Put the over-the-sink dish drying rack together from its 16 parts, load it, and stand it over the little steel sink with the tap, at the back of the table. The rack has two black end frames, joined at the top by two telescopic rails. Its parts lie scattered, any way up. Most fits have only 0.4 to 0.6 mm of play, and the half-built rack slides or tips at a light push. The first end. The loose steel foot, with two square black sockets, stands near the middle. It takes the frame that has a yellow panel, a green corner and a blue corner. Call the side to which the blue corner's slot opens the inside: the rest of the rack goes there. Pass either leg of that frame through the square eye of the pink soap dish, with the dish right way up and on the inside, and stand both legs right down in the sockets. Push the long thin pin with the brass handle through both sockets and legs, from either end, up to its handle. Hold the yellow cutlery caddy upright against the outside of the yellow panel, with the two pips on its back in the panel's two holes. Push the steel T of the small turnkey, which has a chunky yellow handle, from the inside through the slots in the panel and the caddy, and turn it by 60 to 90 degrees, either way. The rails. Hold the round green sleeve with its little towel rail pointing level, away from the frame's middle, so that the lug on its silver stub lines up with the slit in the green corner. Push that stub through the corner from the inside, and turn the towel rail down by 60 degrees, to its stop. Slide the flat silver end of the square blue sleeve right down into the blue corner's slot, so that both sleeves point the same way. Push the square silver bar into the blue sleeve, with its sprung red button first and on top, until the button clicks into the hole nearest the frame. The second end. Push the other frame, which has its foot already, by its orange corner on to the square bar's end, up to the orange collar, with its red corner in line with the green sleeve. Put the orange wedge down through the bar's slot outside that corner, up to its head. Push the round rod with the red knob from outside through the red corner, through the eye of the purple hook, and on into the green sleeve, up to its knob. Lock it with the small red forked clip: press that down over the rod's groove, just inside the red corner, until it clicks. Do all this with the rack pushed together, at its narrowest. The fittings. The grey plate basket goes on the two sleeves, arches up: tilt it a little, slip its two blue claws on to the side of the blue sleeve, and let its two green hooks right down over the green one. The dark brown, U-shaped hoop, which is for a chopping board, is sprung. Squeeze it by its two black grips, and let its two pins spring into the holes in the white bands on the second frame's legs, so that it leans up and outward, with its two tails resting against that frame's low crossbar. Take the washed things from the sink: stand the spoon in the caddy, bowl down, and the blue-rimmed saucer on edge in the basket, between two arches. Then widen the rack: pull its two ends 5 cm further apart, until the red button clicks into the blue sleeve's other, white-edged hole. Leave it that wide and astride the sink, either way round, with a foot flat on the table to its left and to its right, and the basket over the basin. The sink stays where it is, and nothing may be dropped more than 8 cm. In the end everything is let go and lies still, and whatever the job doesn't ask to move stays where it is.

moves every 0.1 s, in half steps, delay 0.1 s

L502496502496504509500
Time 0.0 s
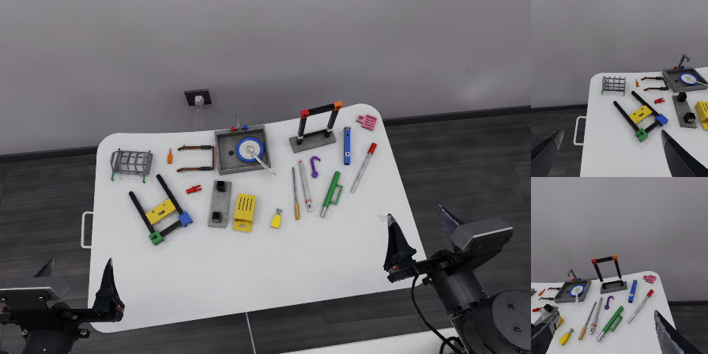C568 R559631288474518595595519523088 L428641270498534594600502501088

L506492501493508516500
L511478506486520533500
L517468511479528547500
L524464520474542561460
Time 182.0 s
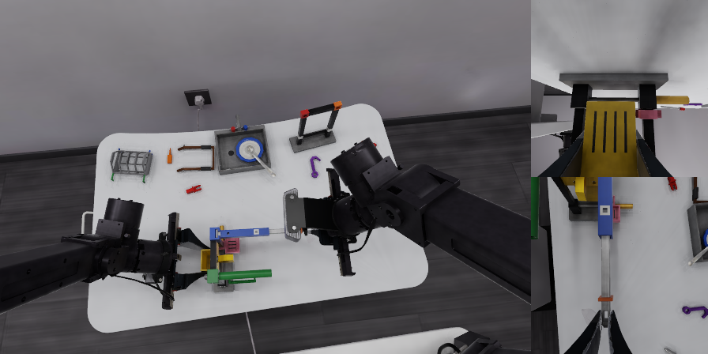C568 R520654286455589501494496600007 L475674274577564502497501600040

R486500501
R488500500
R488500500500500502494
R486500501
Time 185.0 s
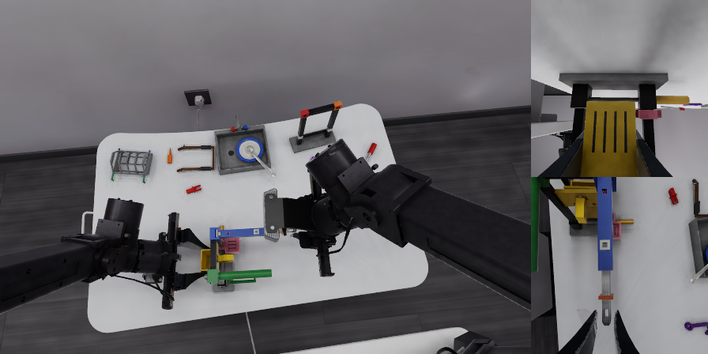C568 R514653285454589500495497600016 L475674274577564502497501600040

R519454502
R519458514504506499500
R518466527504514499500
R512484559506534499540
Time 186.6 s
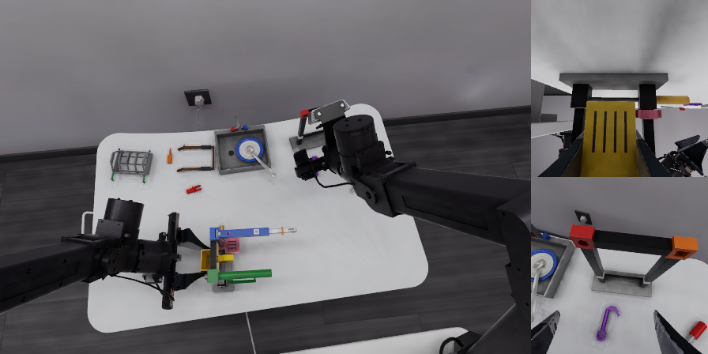C568 R531667338477568569594498534088 L475674274577564502497501600040

R506506542510514508500
R499496527509508504500
R501494516506506501500
R502492510506504501500
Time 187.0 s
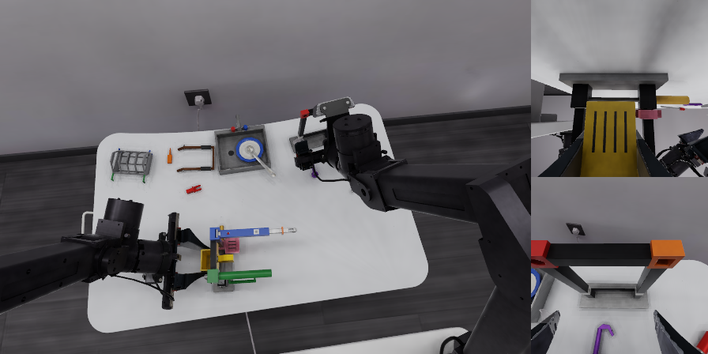C568 R531669342478566572596501529088 L475674274577564502497501600040

R502492510504504499500
R502492510504504499500
R504494507
R503496504
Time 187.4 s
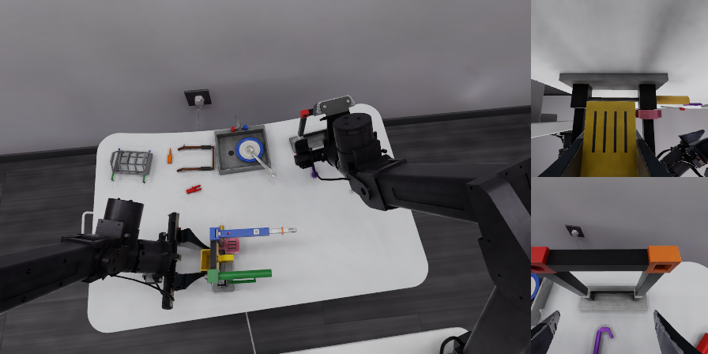C568 R532668343478565573596500528088 L475674274577564502497501600040

R501496504
hold
hold
hold
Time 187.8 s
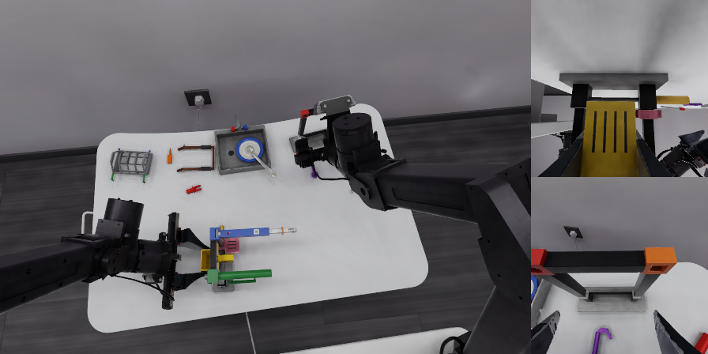C568 R532668343479565573596500528088 L475674274577564502497501600040

R496508511
R494516520
R494520522
R496516521
R497510517
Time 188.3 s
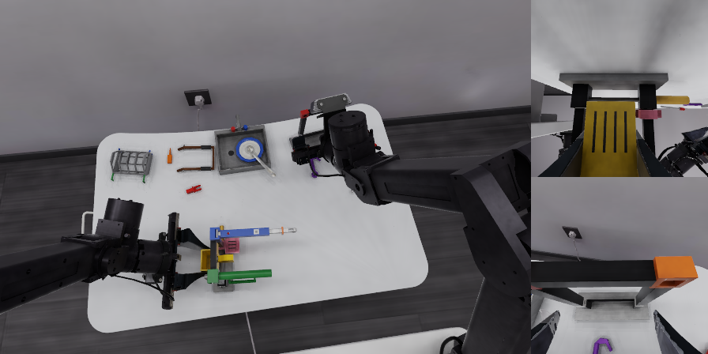C568 R531671346479565573596500527088 L475674274577564502497501600040

R497508513
R496508511
R496508511
R498508511
